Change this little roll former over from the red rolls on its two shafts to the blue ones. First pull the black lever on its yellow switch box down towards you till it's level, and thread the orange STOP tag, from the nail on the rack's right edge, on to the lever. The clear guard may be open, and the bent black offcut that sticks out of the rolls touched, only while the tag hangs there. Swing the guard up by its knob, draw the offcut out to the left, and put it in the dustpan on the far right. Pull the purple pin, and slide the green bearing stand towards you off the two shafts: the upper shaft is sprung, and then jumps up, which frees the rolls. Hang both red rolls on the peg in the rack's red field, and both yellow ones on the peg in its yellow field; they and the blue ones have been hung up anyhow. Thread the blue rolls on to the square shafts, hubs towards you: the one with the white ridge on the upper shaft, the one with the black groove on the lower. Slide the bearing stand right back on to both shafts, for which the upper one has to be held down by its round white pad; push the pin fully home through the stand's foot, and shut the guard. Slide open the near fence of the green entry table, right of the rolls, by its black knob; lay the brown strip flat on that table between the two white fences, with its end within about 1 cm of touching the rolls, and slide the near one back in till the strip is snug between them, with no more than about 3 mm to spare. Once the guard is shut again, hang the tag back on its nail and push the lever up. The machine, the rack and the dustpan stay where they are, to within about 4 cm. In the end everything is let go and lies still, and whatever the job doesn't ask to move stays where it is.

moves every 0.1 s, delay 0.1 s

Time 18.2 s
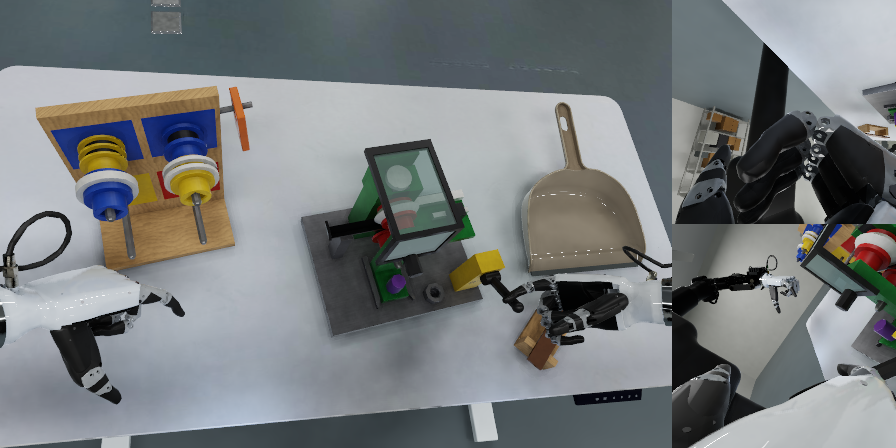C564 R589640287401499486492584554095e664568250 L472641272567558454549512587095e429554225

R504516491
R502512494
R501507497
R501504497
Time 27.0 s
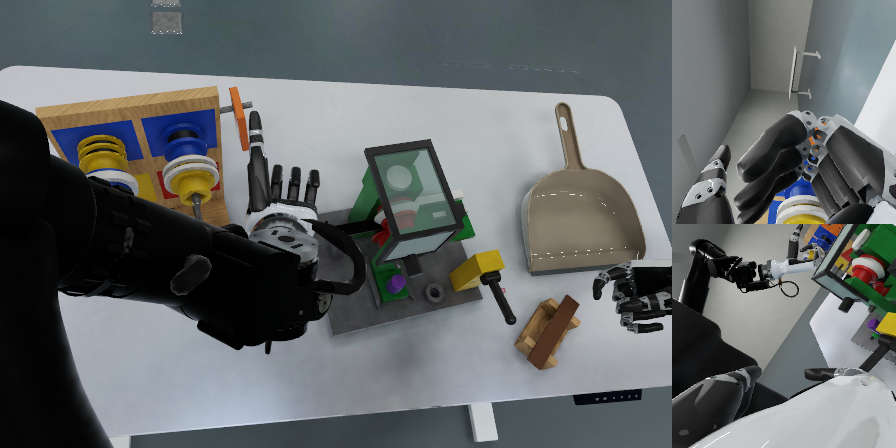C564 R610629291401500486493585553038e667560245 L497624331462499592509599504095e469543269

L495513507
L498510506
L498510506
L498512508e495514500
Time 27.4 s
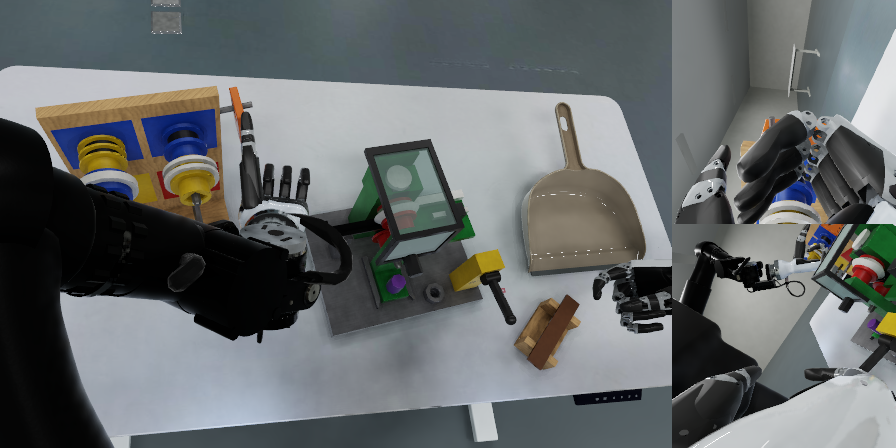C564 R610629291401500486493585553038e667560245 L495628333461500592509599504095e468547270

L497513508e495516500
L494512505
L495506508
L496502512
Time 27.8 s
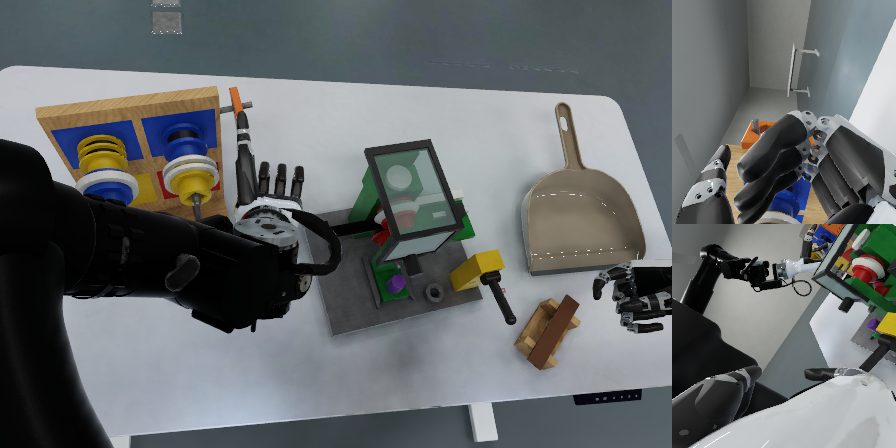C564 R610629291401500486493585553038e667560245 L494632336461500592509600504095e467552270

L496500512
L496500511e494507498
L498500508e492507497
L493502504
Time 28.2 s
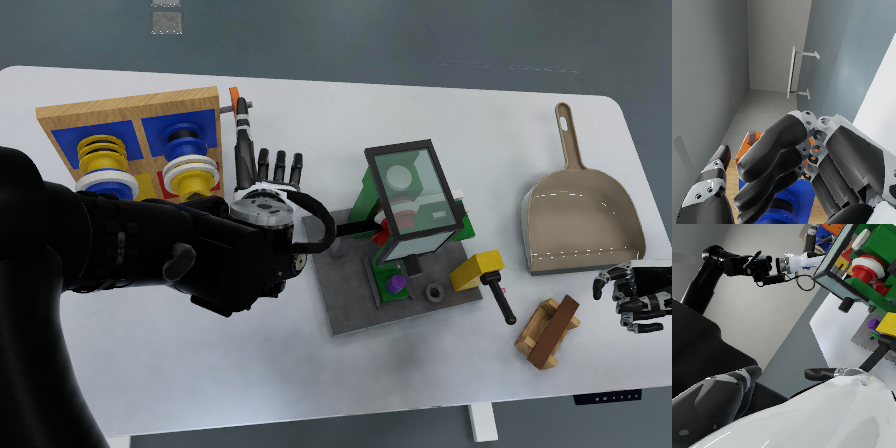C564 R610629291401500486493585553038e667560245 L493632341462500592509599504095e466553270

L497501502499500501470
L500499501500500501470
L500500500500500500489
L501501500500500500492
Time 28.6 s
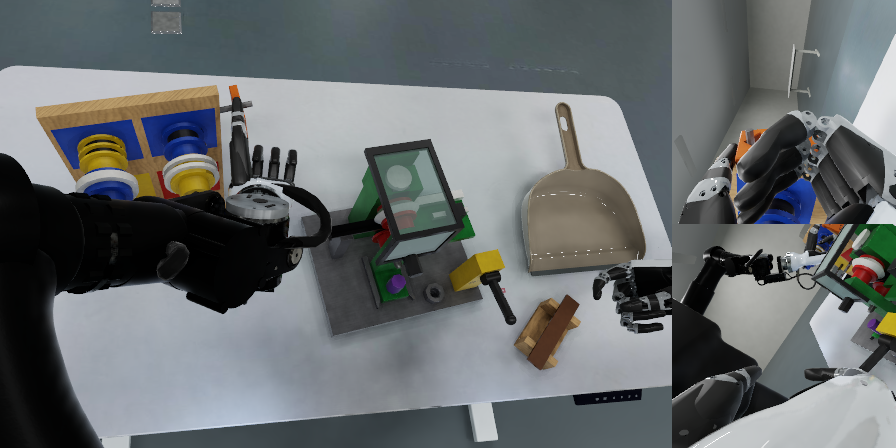C564 R610629291401500486493585553037e667560245 L491632342461500592508600504077e465554269

L501501500500500500492
L501501500500500500492
L500497500
L501493500
L501490500
L501488501
L505491503e497499499
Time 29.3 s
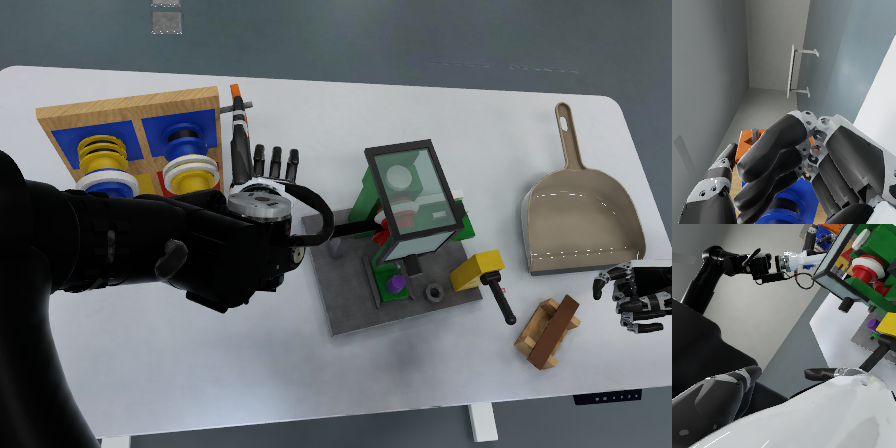C564 R610629291401500486493585553037e667560245 L492631341461500592508600503077e465553269

L510493505e501503501
L509499504
L508499503
L508499502
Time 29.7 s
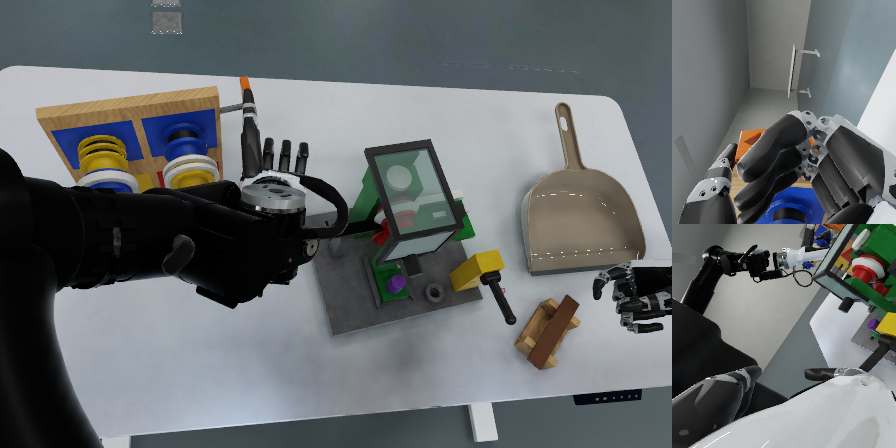C564 R610629291401500486493585553037e667560245 L495629343461500592509600504077e466553269

L508498503
L509497504
L509497504
L508497503
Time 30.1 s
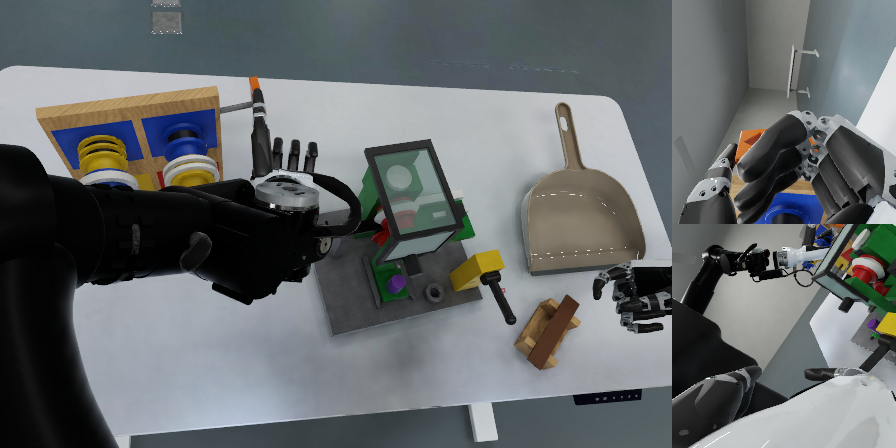C564 R610629291401500486493585553037e667560245 L498629343461500592509600503077e468554270

L505497503
L505492499
L506488495
L508486494
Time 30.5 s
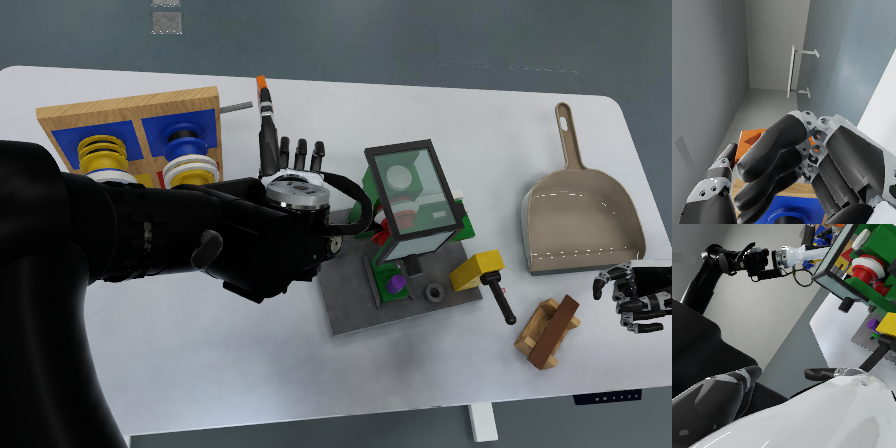C564 R610629291401500486493585553037e667560245 L500628343461500592508600503077e469553271

L506487495
L504492498
L501496500
L500497501
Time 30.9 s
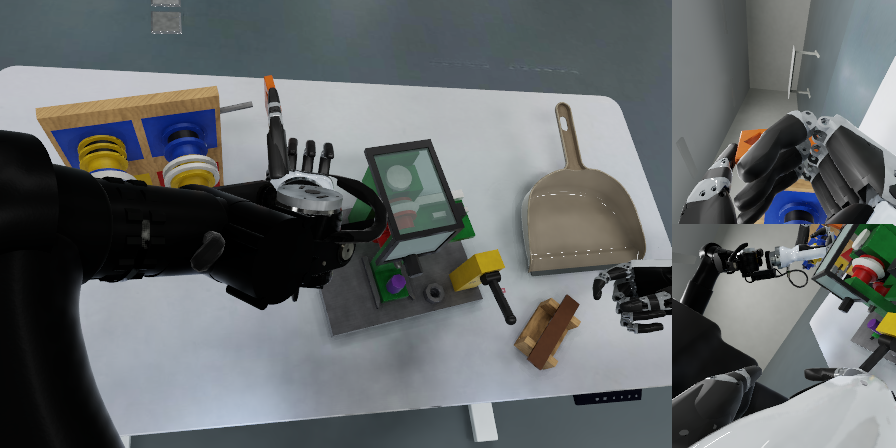C564 R610629291401500486493585553037e667560245 L502625341461500592508600503077e469551271

L500497501
L500497501
L501497501
L501498501
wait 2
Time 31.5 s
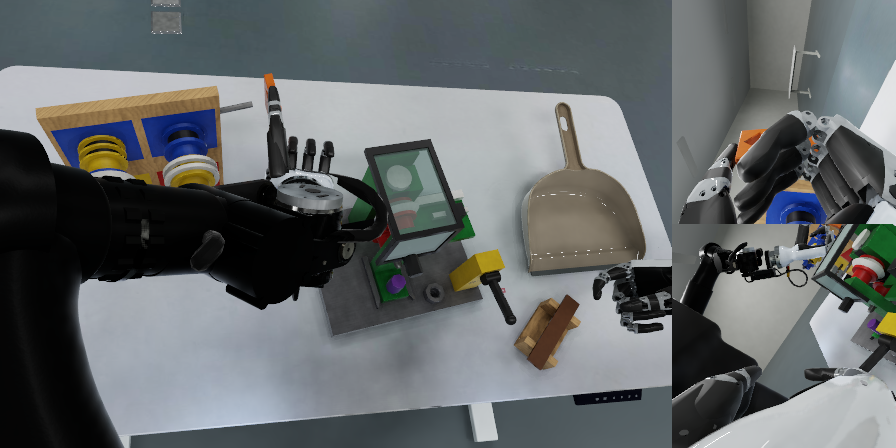C564 R610629291401500486493585553037e667560245 L502624341461500592508600504077e469551270

hold
L501500499500502501490e499499499
L503502494501506503490e497500499
L505506487501511505490e494500498
L509510479501516506490e492501497
L513513471501519507490e491502496
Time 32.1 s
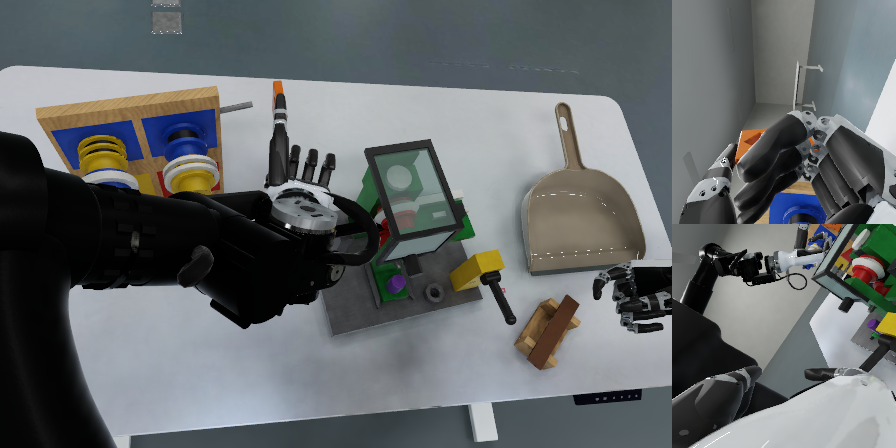C564 R610629291401500486493585553037e667560245 L504625338473495596503600506077e467551270

L517515463500521506490e490502496
L520515455499523504490e489502495
L522514449498523502490e489502495
L522512446497522500490e489502495
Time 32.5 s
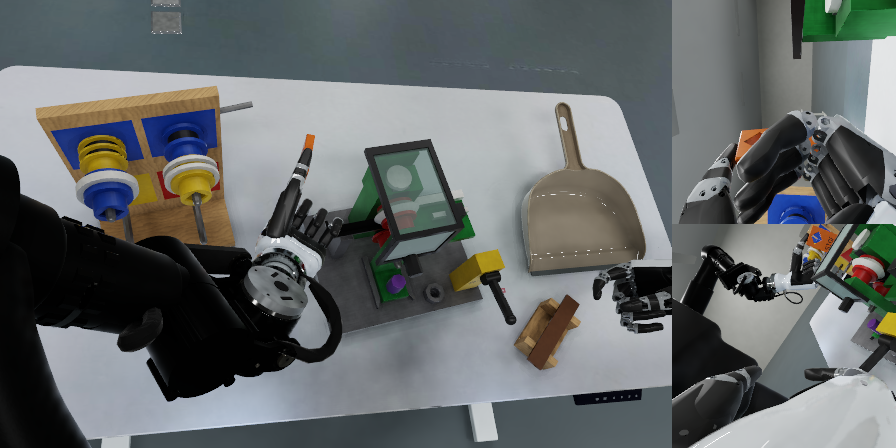C564 R610629291401500486493585553037e667560245 L512630322506493600497600507077e464551268

L521509447496520499490e490501495
L517505452496516498490e491501495
L513502462496511497490e493501496
L507502476497506498490e496501498
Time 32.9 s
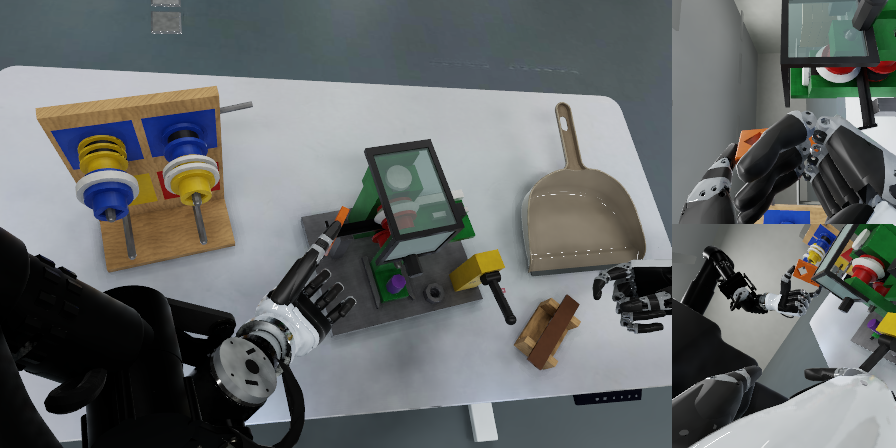C564 R610629291401500486493585553037e667560245 L521632302533496594500600504077e460551267

L502501490499503499490e498501499
L500501497
hold
hold
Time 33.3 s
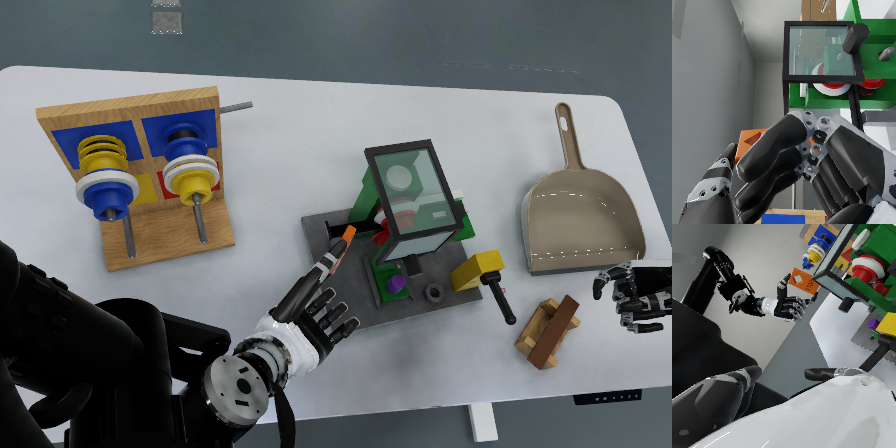C564 R610629291401500486493585553037e667560245 L522632298537497593502600502077e460552266

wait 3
L515502493499507500490e502503501
L550505474499524499490e509509505
L578509450499540499490e516517509
L580514433498546501490e520522510
L561515436499541504490e520520508
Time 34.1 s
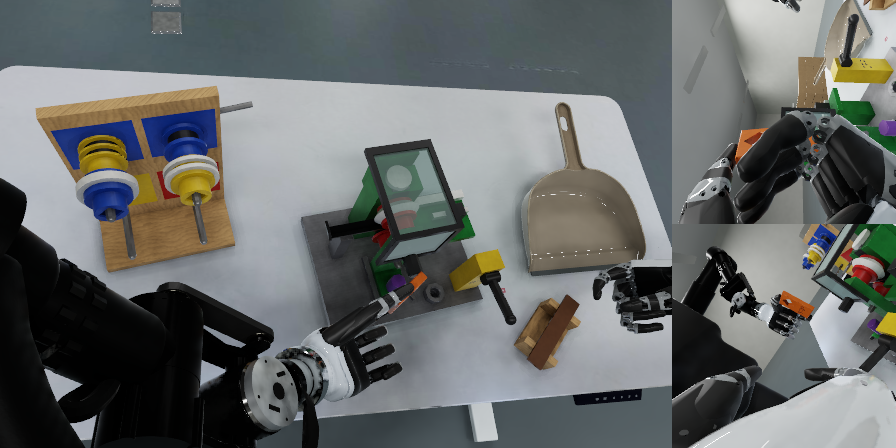C564 R610629291401500486493585553037e667560245 L545634284572497570503600501077e463556268

L535512457500526504490e515514505
L513506482500510502490e507507502
L503502496
hold
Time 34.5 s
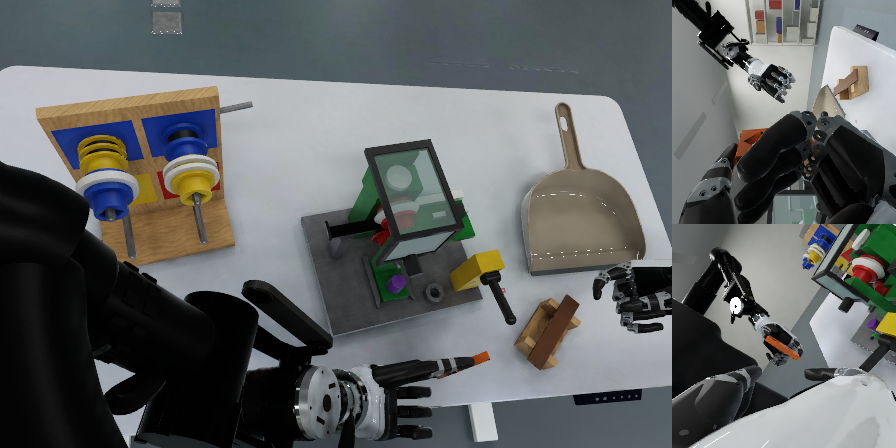C564 R610629291401500486493585553037e667560245 L558638269590501544499600500077e468560270

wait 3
R499501499500499499500e500500500
R496505495500497499500e500502500
R491510489501495498500e500505500
R485515483502492497500e500508499
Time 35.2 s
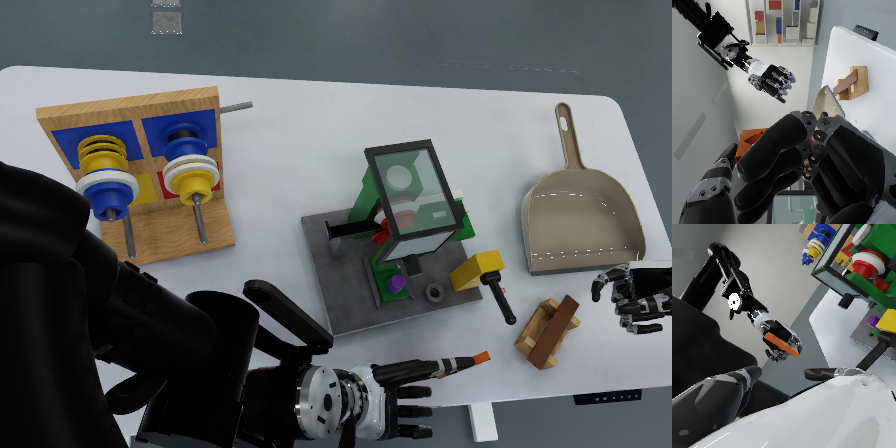C564 R610630290401502484493584553037e667561245 L558638269590501544499600500077e468561270

R481517479503490497500e500511498
R478519476505489498500e500514497
R476520474507487498500e500516496
R474518474509487498500e499517495
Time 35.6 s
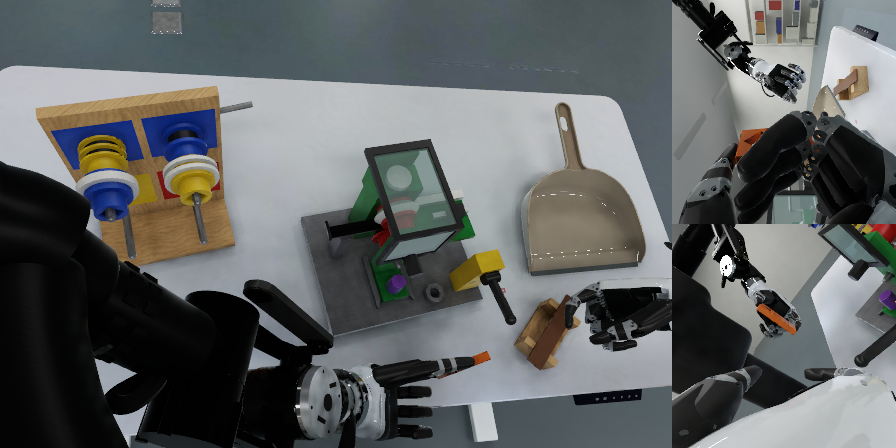C564 R603638281405510469489581558037e667565244 L558638269590501544499600500077e468561270

R473515476511487499500e499518493
R473513478514487500500e499519491
R472510483516488501500e499519490
R471505486518489502500e499519488
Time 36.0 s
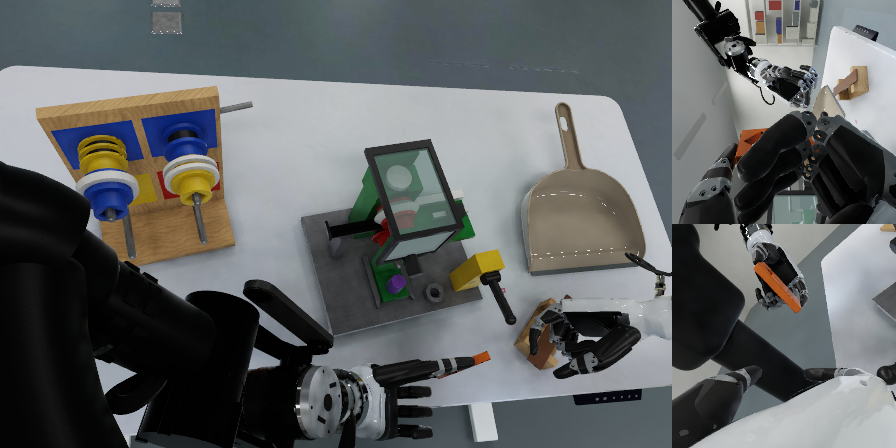C564 R593644274413521455480568571037e667572241 L558638269590501544499600500077e468561270

R472500491520490503500e499518486
R473495494521492503500e499517484
R475491498521494504500e499515483
R478487501521495504500e499514483
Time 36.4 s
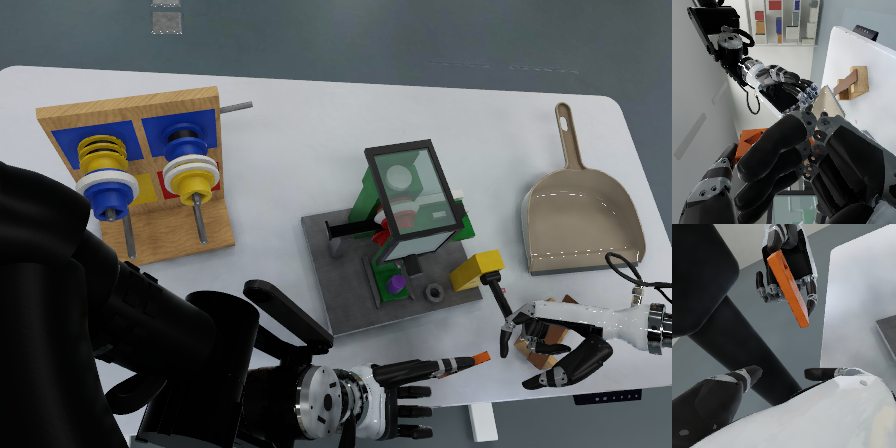C564 R584644272419533452469546583037e667578236 L558638269590501544499600500077e468561270

R481485503520496504500e498512483
R483483504519498504500e498510484
R487484504516499504500e498508486
R490486503513499503500e499506488
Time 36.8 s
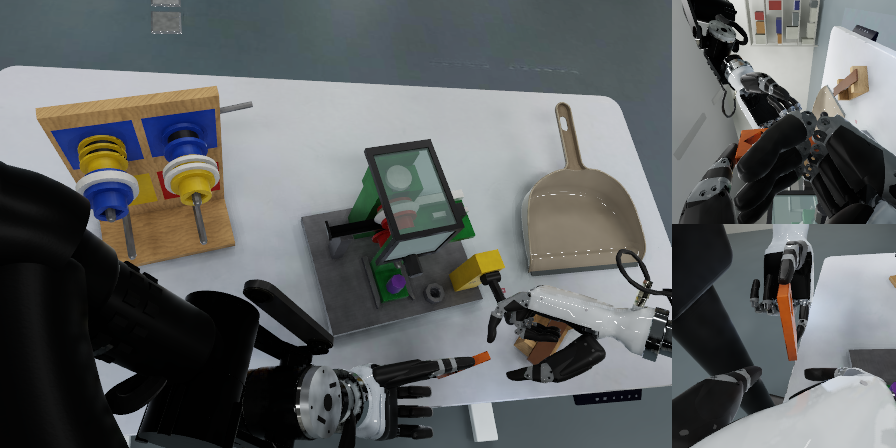C564 R576638275420545461462514592037e666583229 L558638269590501544499600500077e468561270

R493489502510499502500e499505491
R495493500505499502500e499503495
R497497500e499502498
hold
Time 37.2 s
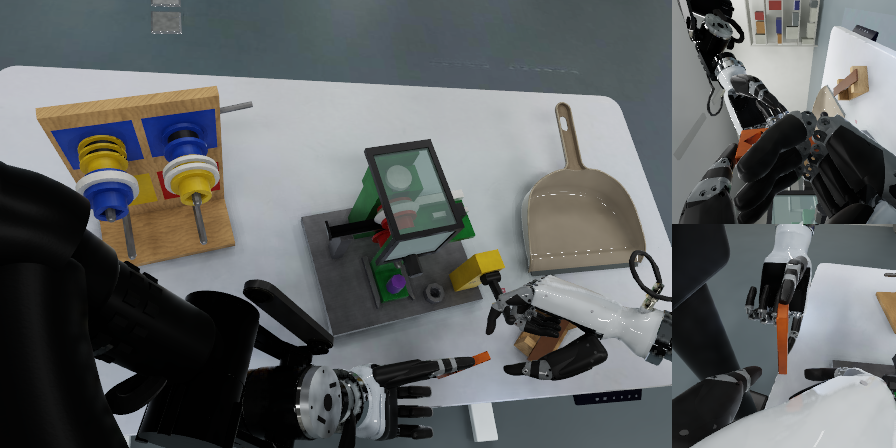C564 R574634276419547465461502592037e666585226 L558638269590501544499600500077e468561270

hold
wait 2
R495501497501501495500
R490503494502501491500
R484501492503499491500
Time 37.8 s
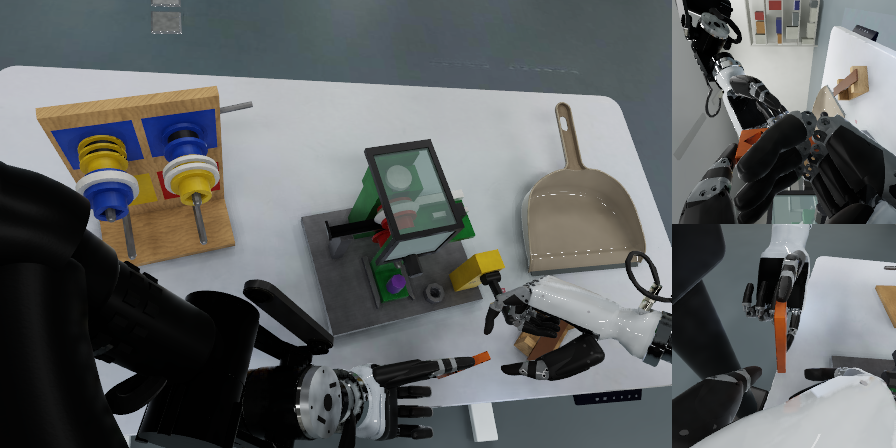C564 R573635275421552467463503593037e665586226 L558638269590501544499600500077e468561270

R485501494503500492500
R486502494502500497500
R487505494
R492504497
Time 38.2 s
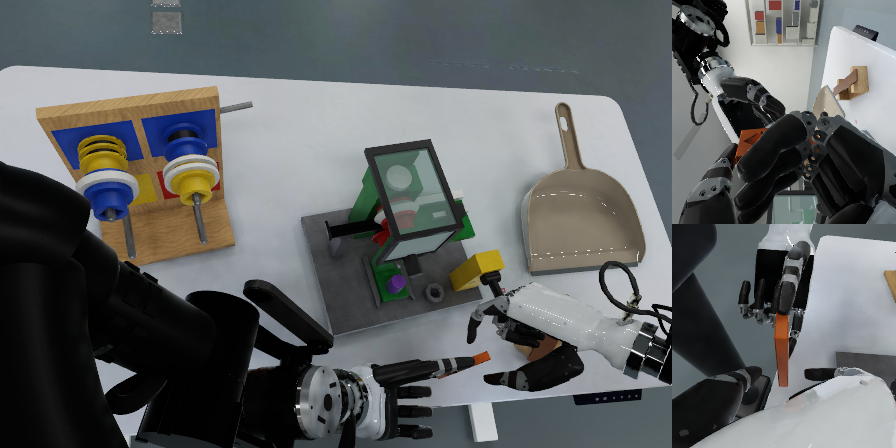C564 R568637273427560468463503593037e662591228 L558638269590501544499600500077e468561270

R494504498
R493506497
R493505497
R495503498
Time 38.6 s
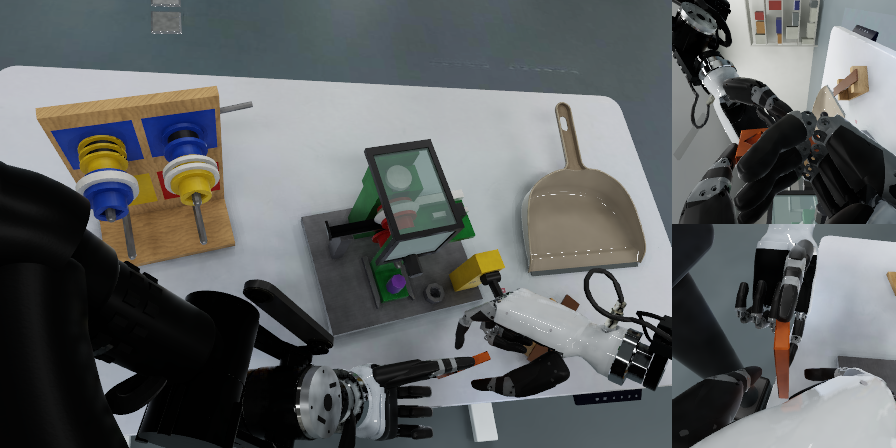C564 R565639272426560468463503593037e661594228 L558638269590501544499600500077e468561270

R498502499499500500464
R499501500499500500464
R500500500500500500494
R500500500500500500495
